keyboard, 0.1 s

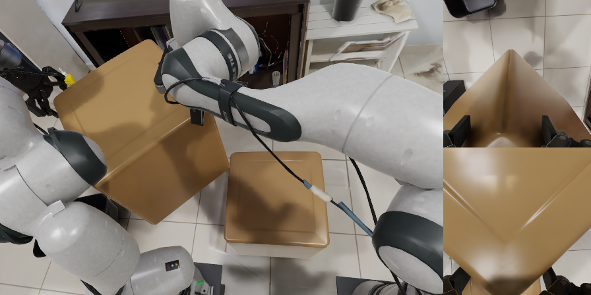R -155 589 457, -18 98 4, 17 -1 99, 89. L -608 592 539, 23 97 -1, 16 -2 99, 89. Camera 1030, -15 86 49, 99 17 0

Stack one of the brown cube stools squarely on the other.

R> d17 s2 x23 L> d19 s2 x24
